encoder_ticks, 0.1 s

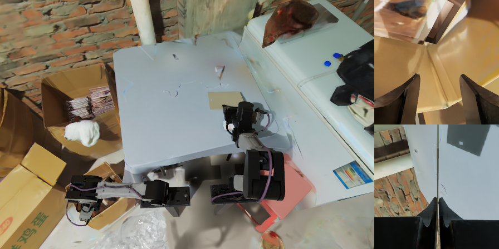R joints -6 74 26 19 -5 87, 370 -142 816, 88 -1 -48, -48 1 -88, 2. L joints 84 185 108 4 2 -85, 92 606 337, 6 28 -96, 19 94 29, 49. Camera -160 48 1639, 48 -1 -88, -5 -100 -2
1976,2892,2348,2267,1991,3039,2,3003,4153,3275,2095,2068,1081,49

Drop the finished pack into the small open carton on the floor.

2008,3063,2383,2497,2016,3064,0,3001,4060,3194,2095,2068,1078,54
